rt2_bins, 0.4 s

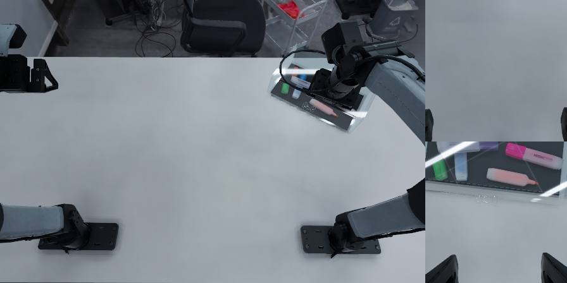R 344 -316 194, 40 -19 -90, -43 -90 0, 65. L 275 396 309, 45 -1 -90, 1 -100 2, 98. Camera -91 -9 733, 47 0 -88, 1 -100 0

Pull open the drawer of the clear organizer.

0 141 133 104 128 128 116 89 128 128 128 128 128 128 0
